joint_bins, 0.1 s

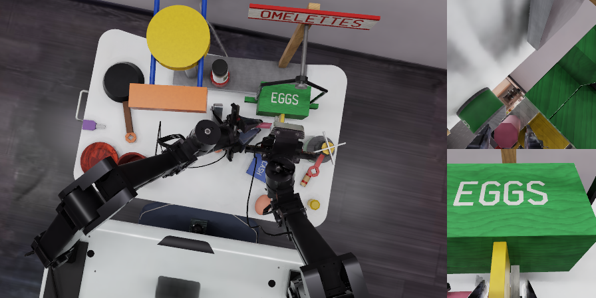R joints 25 100 28 40 20 11, 383 -191 104, 86 3 -51, 4 -100 0, 25. L joints -44 134 69 41 14 -121, 381 -133 75, 45 -80 -40, 71 4 70, 26. Camera 262 -67 999, 5 1 -100, 16 -99 0

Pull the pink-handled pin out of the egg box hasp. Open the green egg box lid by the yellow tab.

128 129 128 128 128 128 71 128 129 129 128 128 128 74
